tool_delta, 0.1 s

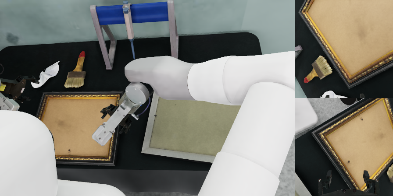R -219 761 370, -53 85 2, -71 -45 54, 69. L -551 763 529, 35 86 36, -59 50 -63, 68. Camera 875, -12 85 51, 99 14 0

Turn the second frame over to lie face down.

R505497505505496487499 L519515493495502519501
